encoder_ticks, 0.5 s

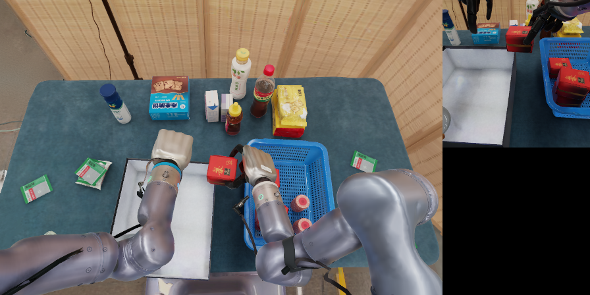R joints 97 -73 0 -123 21 83 4, 425 -87 183, 20 75 -63, 97 -26 0, 69, tips -23 80 127, -36 138 136, -34 80 85, -48 80 71, -62 79 58. L joints -112 -65 -7 -108 -39 58 62, 443 40 219, -2 0 -100, 96 -29 -2, 87, tips -5 73 137, 7 147 142, 19 78 94, 34 77 79, 51 79 68. Camera 199 -22 831, 41 -7 -91, -12 -99 2
3151,1214,2052,650,2285,2997,2091,69,-23,80,127,-36,138,136,-34,80,85,-48,80,71,-62,79,58,770,1304,1972,817,1609,2702,2751,87,-5,73,137,7,147,142,19,78,94,34,77,79,51,79,68

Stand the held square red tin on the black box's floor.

3198,1176,2095,714,2343,2981,2055,23,-23,80,127,-36,137,136,-34,80,85,-48,80,71,-62,79,58,711,1210,1963,916,1530,2736,2771,85,-5,73,136,7,147,142,19,78,94,34,77,79,51,79,68
